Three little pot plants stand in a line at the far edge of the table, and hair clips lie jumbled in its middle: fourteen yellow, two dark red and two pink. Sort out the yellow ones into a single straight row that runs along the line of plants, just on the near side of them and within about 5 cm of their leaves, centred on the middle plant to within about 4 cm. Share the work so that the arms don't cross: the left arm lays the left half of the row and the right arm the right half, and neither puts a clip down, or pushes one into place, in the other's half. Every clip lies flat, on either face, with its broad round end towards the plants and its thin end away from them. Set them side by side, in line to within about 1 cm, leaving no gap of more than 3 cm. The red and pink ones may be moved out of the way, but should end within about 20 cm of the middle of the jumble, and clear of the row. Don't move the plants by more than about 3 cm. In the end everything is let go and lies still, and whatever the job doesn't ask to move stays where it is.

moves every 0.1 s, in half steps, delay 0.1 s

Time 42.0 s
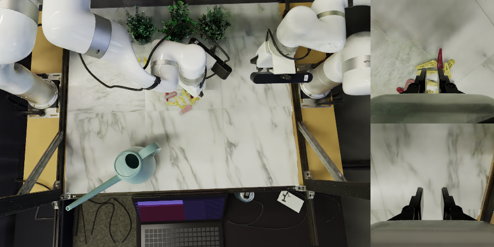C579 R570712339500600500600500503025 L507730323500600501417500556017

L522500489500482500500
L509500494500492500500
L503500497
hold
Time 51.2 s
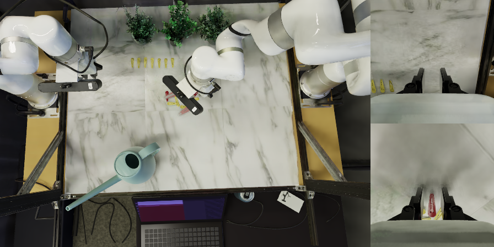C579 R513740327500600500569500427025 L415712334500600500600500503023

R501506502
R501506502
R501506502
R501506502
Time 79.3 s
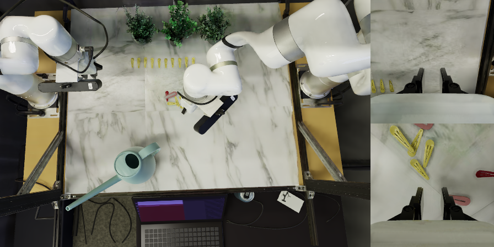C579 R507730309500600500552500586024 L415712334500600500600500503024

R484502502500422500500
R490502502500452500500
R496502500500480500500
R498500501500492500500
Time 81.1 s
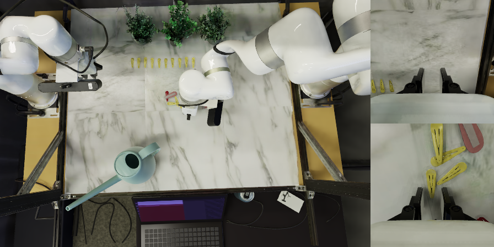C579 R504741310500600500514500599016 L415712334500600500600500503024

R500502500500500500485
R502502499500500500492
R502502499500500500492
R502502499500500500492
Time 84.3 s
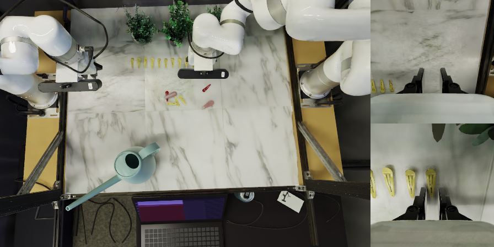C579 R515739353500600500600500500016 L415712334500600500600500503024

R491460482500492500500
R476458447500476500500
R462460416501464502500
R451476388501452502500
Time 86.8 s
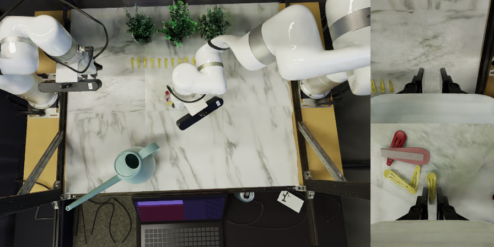C579 R499741314499600500583501556010 L415712334500600500600500503024

R502502499500500500491
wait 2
R502492499
R502482499
R503466507500502500491
R504454516500506500491
R521454547501520502491
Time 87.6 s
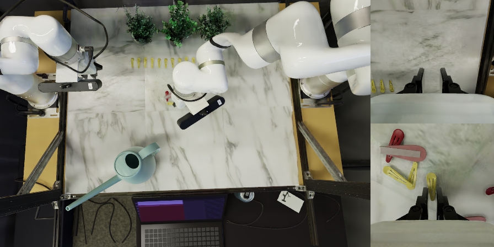C579 R501736316501600500584499554010 L415712334500600500600500503024

R536458574499532503491
R555474599498542501491
R561486609501548502491
R566506611500546500491
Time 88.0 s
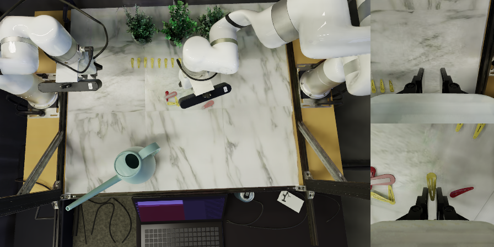C579 R510730335500600500596500527010 L415712334500600500600500503024

R562516606500544500491
R548526582500536500491
R534530557500524500491
R518532527500512500491
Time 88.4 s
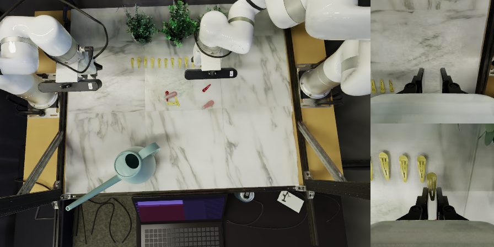C579 R520735352499600500600501502010 L415712334500600500600500503024

R508532510
R503524501
R500516500
R500506500500500500514
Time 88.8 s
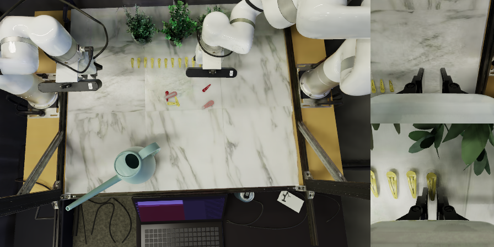C579 R521740353500600500600500500010 L415712334500600500600500503024

R498502501500500500507
R498500501500500500505
hold
hold
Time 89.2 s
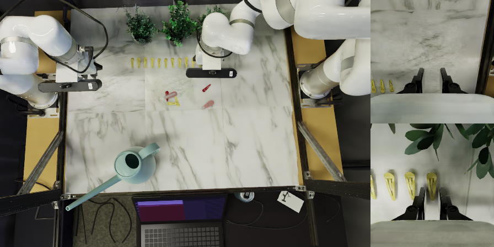C579 R521741353500600500600500500017 L415712334500600500600500503024

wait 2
R498490501
R498482501
R491466495500492500500
R488458487500486500500
R466456460501456502494
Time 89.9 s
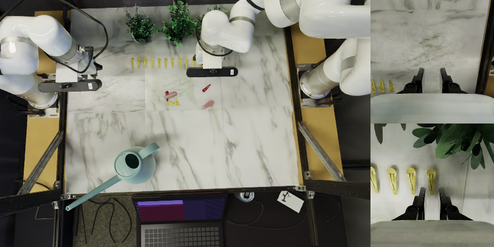C579 R521735352501600500600499505017 L415712334500600500600500503024

R452460435501430502494
R435474414499412503500
R429490404499398503500
R429502399500396500500
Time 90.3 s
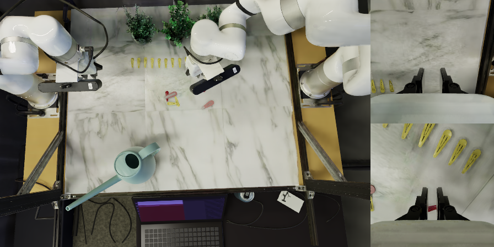C579 R509730336500600500575500566011 L415712334500600500600500503024

R429502399500396500500
R434502410501408502500
R443502422501422502500
R465504451500452500500
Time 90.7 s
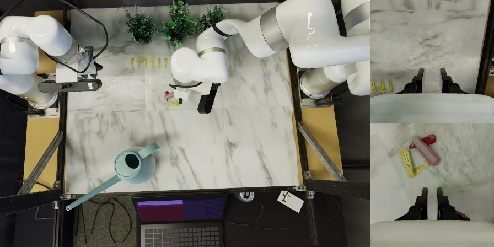C579 R496730317500600500514500599011 L415712334500600500600500503024

R480502476500480500500
R493502492500492500500
R497500497
hold
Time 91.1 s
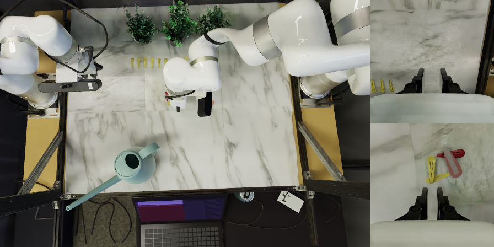C579 R494730314500600500505500600011 L415712334500600500600500503024

hold
R502508499
R502516499
R502520499
R502520499
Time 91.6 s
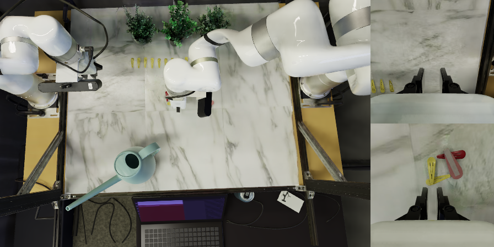C579 R494732314499600500505500600011 L415712334500600500600500503024

R502520499
R502520499
R504520500
R502520499
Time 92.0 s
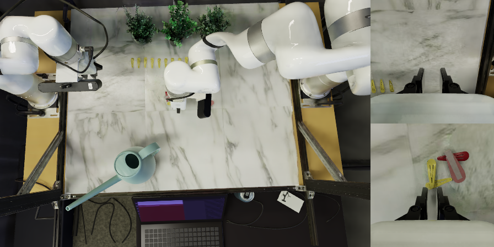C579 R494736314499600500505500600011 L415712334500600500600500503024

R502518499
R502516499
R502510499
R502508499
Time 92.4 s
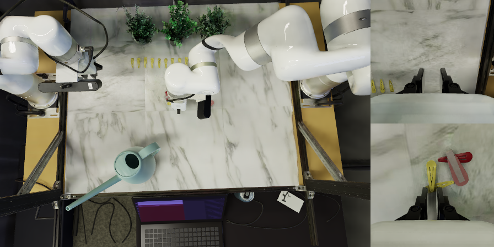C579 R494739314499600500505500600011 L415712334500600500600500503024

R500506500
R500506500
R500504500
hold
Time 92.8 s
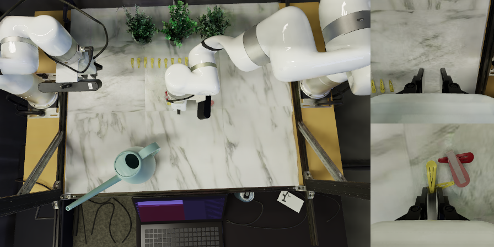C579 R494740314499600500505500600011 L415712334500600500600500503024

R502502499500500500489
R502504499500500500489
R502504499501500497494
R502502499501500497495
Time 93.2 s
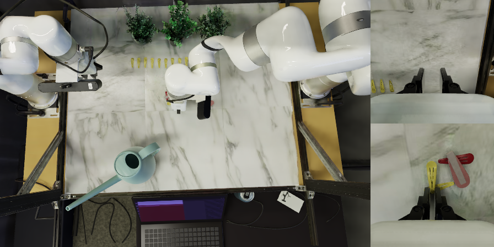C579 R493740314500600500505500600006 L415712334500600500600500503024

R502502499500500500495
hold
hold
hold
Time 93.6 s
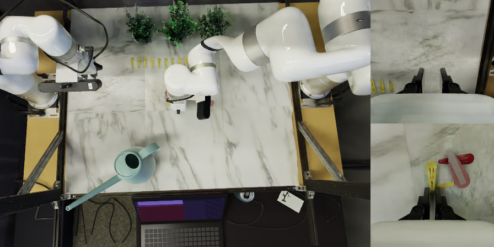C579 R493740314499600500505500600006 L415712334500600500600500503024

hold
R503494501
R503486501
R504470505500508500495
R506456510501514502495
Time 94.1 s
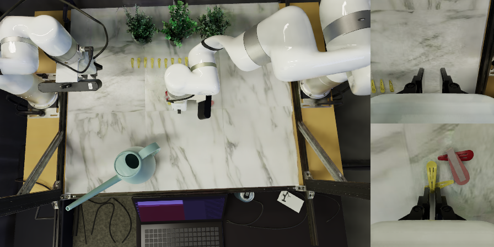C579 R495738314501600500507500600006 L415712334500600500600500503024

R526454533501538502495
R548460554500562500495
R565474571498578501495
R573486579501588502495
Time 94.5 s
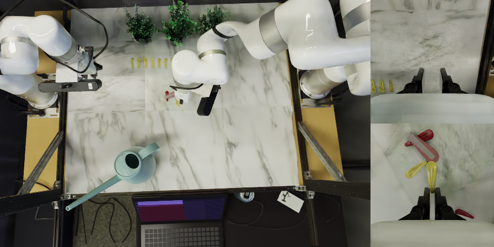C579 R503730324500600500549500587006 L415712334500600500600500503024

R581496584500592500495
R579498583500592500495
R577508579500588500495
R574518576500586500495
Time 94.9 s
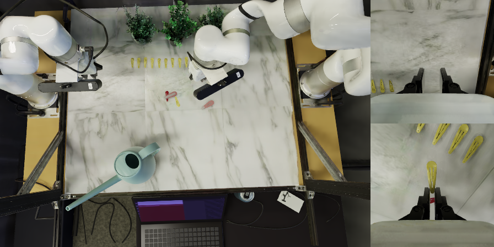C579 R519731341500600500594500535006 L415712334500600500600500503024

R560526558500564500495
R541528542500542500495
R522530521500522500495
R509530507500508500495
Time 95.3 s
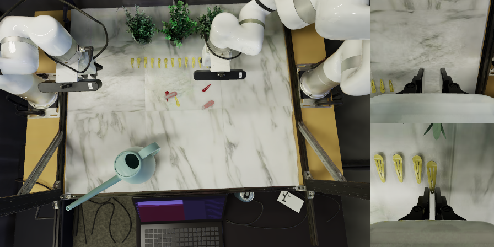C579 R528736350499600500600501500006 L415712334500600500600500503024

R504524500
R500516500
R498508501500500500514
R498502501500500500509
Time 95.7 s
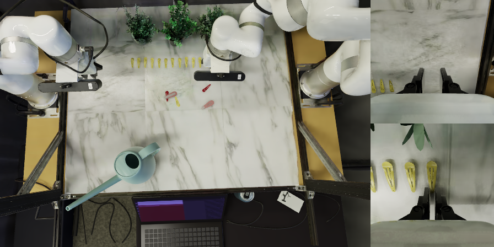C579 R528740350500600500600500500007 L415712334500600500600500503024

R498498501500500500506
R498498501
hold
hold
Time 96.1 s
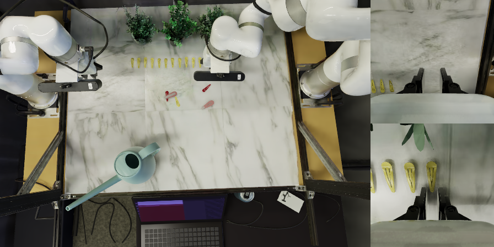C579 R528740350500600500600500500014 L415712334500600500600500503024

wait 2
R500490500
R500482500
R494470496501508502500
R491462493500516500500
R477460479500544500511
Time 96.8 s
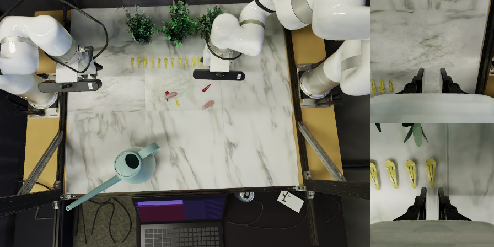C579 R528735350501600500600499493014 L415712334500600500600500503024

R461460468501572502511
R451474459501588502508
R446488453501602502500
R448498450500604500500
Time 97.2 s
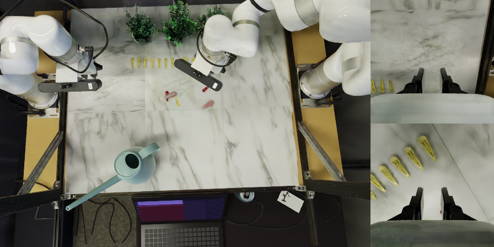C579 R519729342500600500572500431024 L415712334500600500600500503024

R448500450500606500500
R446500451500606500500
R445502449500606500500
R445502449500606500500
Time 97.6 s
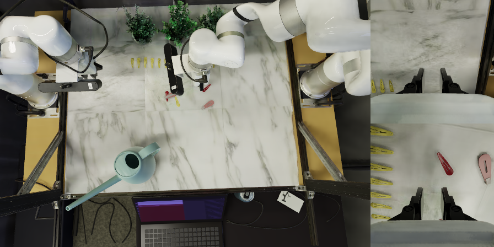C579 R508729331500600500497500400024 L415712334500600500600500503024

R447502448500606500500
R446504451500604500500
R446504451500604500500
R452504457500592500500
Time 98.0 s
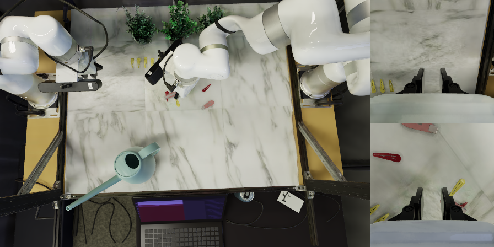C579 R497730321500600500423500436024 L415712334500600500600500503024

R458504461500578500500
R475502476500546500500
R486502486500520500500
R494502496500508500500
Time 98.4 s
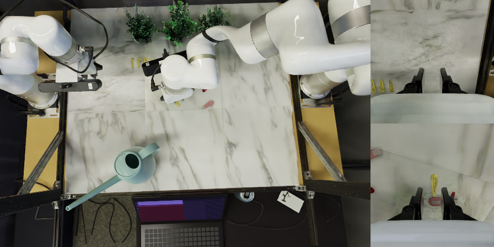C579 R491730315500600500404500471024 L415712334500600500600500503024

hold
hold
hold
R502510499
R502520499
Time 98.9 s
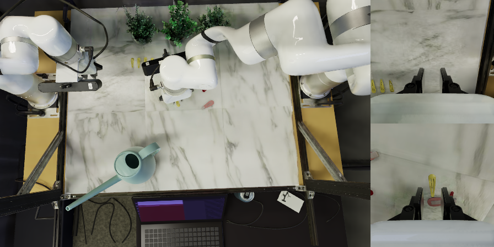C579 R491731315499600500404499471024 L415712334500600500600500503024

R504534500
R503544501
R504540500
R504532500
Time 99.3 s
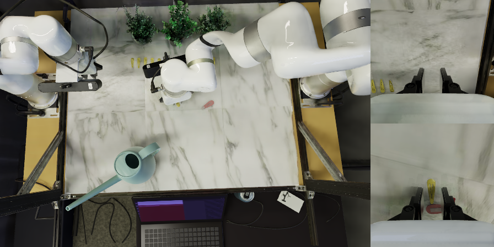C579 R491738315500600500404500471024 L415712334500600500600500503024

R502520499
R502514499
R500506500500500500476
R500502500500500500476
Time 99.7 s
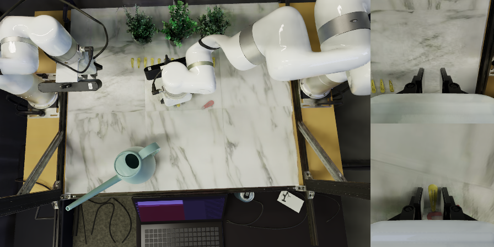C579 R491741315500600500404500471016 L415712334500600500600500503024

R500502500500500500485
R502502499500500500489
R502500499500500500489
R502500499502500499489
R500492500
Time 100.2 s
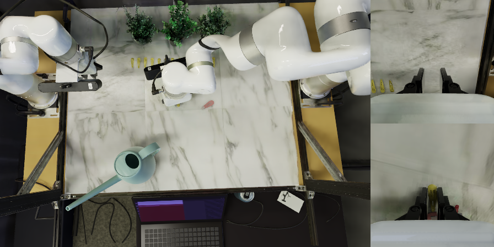C579 R491741315500600500404500471012 L415712334500600500600500503024

R500482500
R501466504500494500490
R505454507498486501490
R520454522499458503490
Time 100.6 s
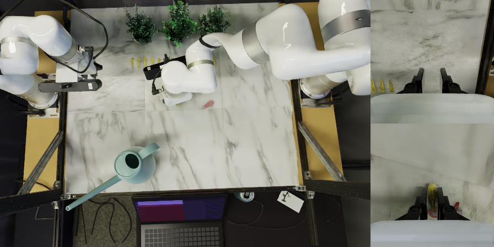C579 R493735316501600500406501465012 L415712334500600500600500503024

R535458538501432502490
R549472552500416500490
R555484556500406500490
R560494558500404500490
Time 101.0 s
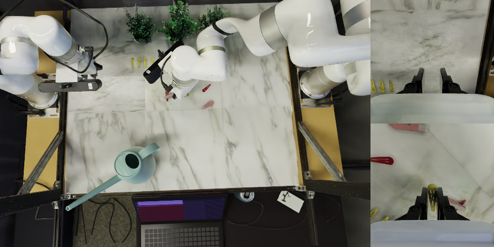C579 R502730325500600500446500416012 L415712334500600500600500503024

R560496558500402500490
R558498559500404500490
R558498559500404500490
R560498558502402499490
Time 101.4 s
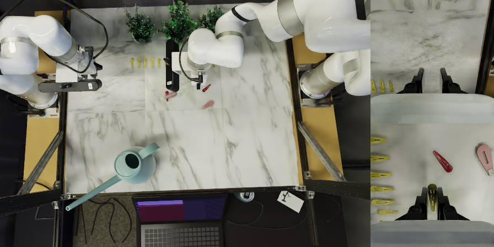C579 R514730337500600500522500402012 L415712334500600500600500503024

R559498556500402500490
R559498556500402500490
R558500559500404500490
R557510557500406500490
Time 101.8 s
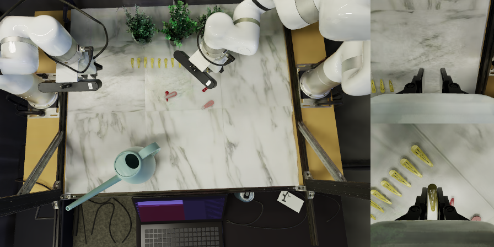C579 R526730349500600500584500446012 L415712334500600500600500503024

R554518554500410500490
R544526540500434500490
R530530527500456500490
R516532513500478500490
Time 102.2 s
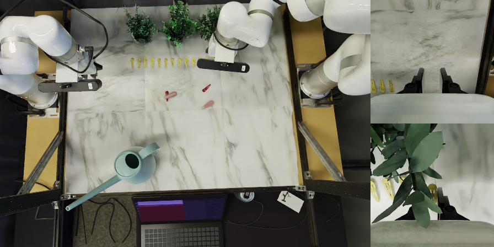C579 R534735358499600500600501498012 L415712334500600500600500503024

R509532505
R504524500
R504518500
R500508500500500500514
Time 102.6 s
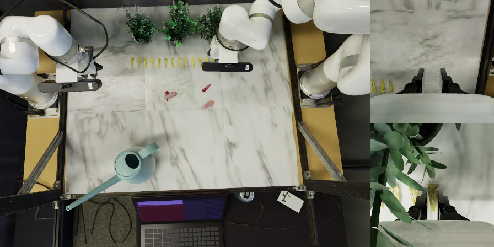C579 R535740358499600500600501500012 L415712334500600500600500503024

R500504500500500500507
R498500501500500500505
hold
hold
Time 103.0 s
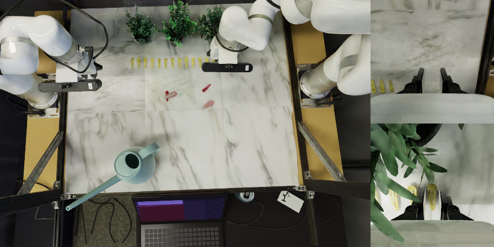C579 R535740358500600500600500500019 L415712334500600500600500503024

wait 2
R500490500
R500482500
R504466499
R510454494
R533440480501498502506
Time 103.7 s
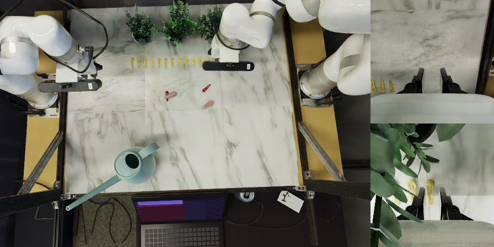C579 R537734358500600500600500499019 L415712334500600500600500503024

R554432468501498502506
R572436458
R580444453501496502500
R588452450
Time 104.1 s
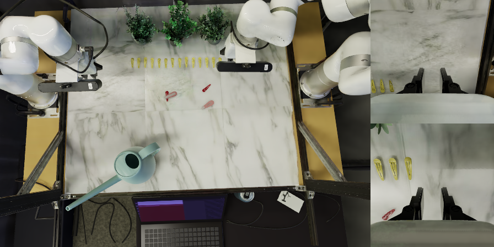C579 R551722349501600500600499501024 L415712334500600500600500503024

R586452450
R573458457501496504500
R560462463
R538476476
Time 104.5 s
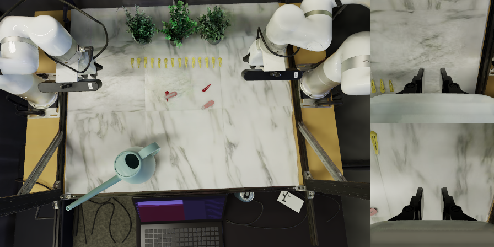C579 R568714340501600500600499502024 L415712334500600500600500503024

R515486490
R507496495
hold
hold
